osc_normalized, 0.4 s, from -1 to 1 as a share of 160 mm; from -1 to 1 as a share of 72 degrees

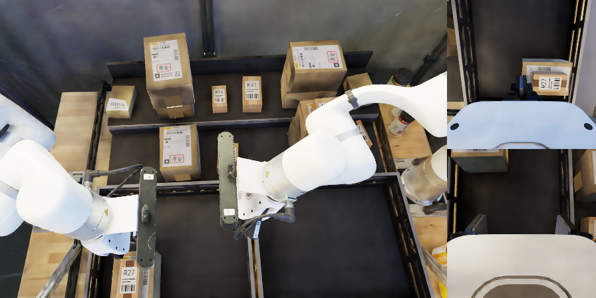R -117 36 265, -3 49 -87, 100 0 -4, 82. L -169 251 255, 0 -17 -99, -100 -3 0, 0. Camera -321 50 988, 43 0 -90, -4 -100 -2

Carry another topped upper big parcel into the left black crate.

[0.391, -0.562, 0.220, -0.045, -0.012, 0.021, -0.84, 0.399, -0.553, -0.011, -0.028, -0.006, 0.003, 1.00]
